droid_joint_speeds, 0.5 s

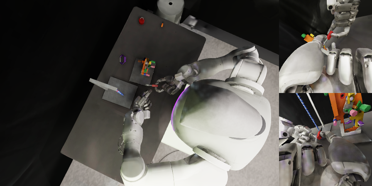R joints -16 -44 62 118 55 -19 -15, 315 -65 117, 87 45 20, 38 -87 31, 11, tips -48 -78 195, -45 -94 194, -29 -70 100, -9 -76 95, 8 -85 85. L joints 94 -34 -50 93 25 19 -2, 329 -19 116, -37 -92 14, 7 -17 -98, 29, tips -46 78 194, -44 114 194, -23 78 97, -4 79 90, 17 85 83. Camera 347 107 1089, 4 -9 -100, -90 -44 0

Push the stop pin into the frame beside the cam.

[-0.12, -0.06, 0.12, 0.05, 0.13, 0.09, -0.05, 1.00, 0.000, 0.000, 0.000, 0.000, 0.000, 0.000, 0.000, 0.000, 0.000, 0.000, 0.000, 0.000, 0.000, 0.000, 0.000, 0.11, -0.08, -0.01, 0.14, 0.16, -0.12, -0.12, 0.68, 0.000, 0.000, 0.000, 0.000, 0.000, 0.000, 0.000, 0.000, 0.000, 0.000, 0.000, 0.000, 0.000, 0.000, 0.000]
